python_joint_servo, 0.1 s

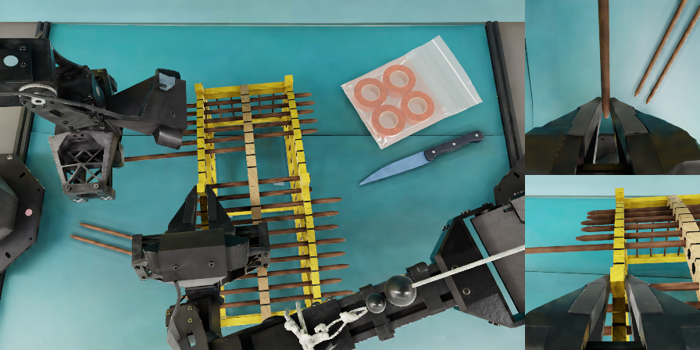R joints 22 49 -38 -69 99 108, -4 84 190, 94 12 -31, 11 -99 -5, 9. L joints 13 -15 32 -2 74 8, 49 207 172, -3 2 -100, -99 -10 3, 4. Camera -135 6 694, 29 1 -96, 0 -100 -1
right.servo_j([0.377, 0.854, -0.655, -1.205, 1.724, 1.876])
right.gripper.move(0.009)
left.servo_j([0.219, -0.261, 0.560, -0.031, 1.291, 0.135])
left.gripper.move(0.004)

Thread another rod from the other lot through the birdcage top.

right.servo_j([0.375, 0.871, -0.648, -1.187, 1.720, 1.873])
right.gripper.move(0.000)
left.servo_j([0.217, -0.259, 0.555, -0.031, 1.289, 0.136])
left.gripper.move(0.000)
